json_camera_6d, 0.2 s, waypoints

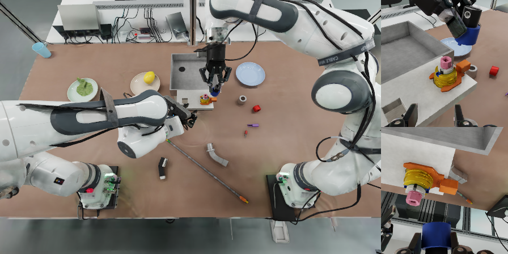R 109 -161 687, 4 95 32, 97 -11 21, 34. L 3 -80 719, 54 -43 72, 78 58 -23, 42. Camera 937, -1 -35 -94
{"right": {"position": [0.109, -0.161, 0.687], "rotation": [-0.236, -0.306, 0.922, 0.971, -0.113, 0.211], "gripper": 0.034}, "left": {"position": [0.003, -0.080, 0.719], "rotation": [0.320, -0.686, -0.653, 0.779, 0.583, -0.231], "gripper": 0.042}}

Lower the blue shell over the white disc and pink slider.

{"right": {"position": [0.085, -0.168, 0.682], "rotation": [-0.123, -0.284, 0.951, 0.992, -0.062, 0.110], "gripper": 0.000}, "left": {"position": [0.003, -0.080, 0.720], "rotation": [0.321, -0.684, -0.655, 0.782, 0.581, -0.224], "gripper": 0.042}}
